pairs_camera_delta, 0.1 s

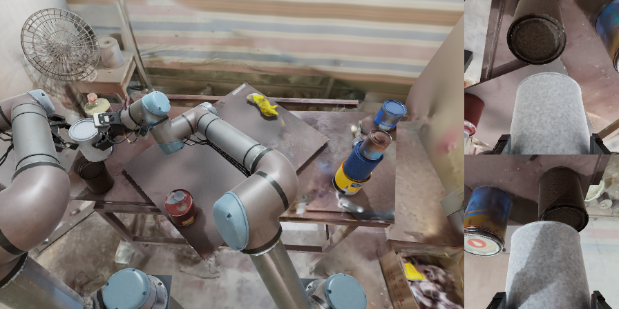R -475 -64 975, -83 29 47, -4 81 -58, 83. L -545 -59 964, 65 25 72, -31 -78 54, 79. Camera 1061, 3 -57 -82

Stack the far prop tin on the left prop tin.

R: position x=-18 y=+17 z=+2 rotation rx=+0.1 ry=-0.5 rz=-0.7 grip=-10 | L: position x=-15 y=+17 z=+2 rotation rx=+0.0 ry=+0.2 rz=-0.2 grip=-10
